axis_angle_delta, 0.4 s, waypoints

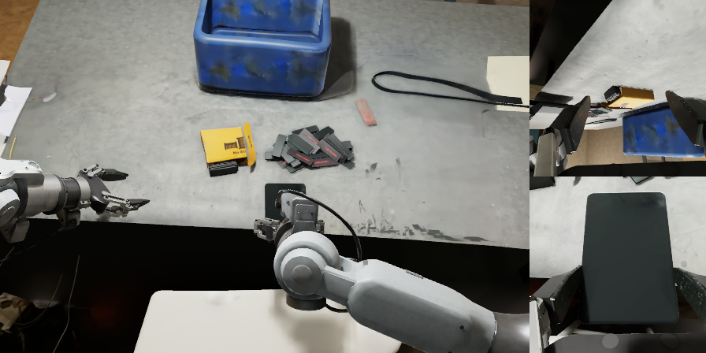R 572 -87 34, 62 -2 -79, -3 -100 0, 90. L 623 220 86, 47 -58 -66, 77 63 0, 74. Camera 145 1 850, 55 -5 -83, -3 -100 4

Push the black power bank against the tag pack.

right position: 1.6 9.4 -1.0; rotation: 0.01 0.02 1.00 10.5; gripper: 7.6
left position: 0.0 0.0 0.0; gripper: 7.5
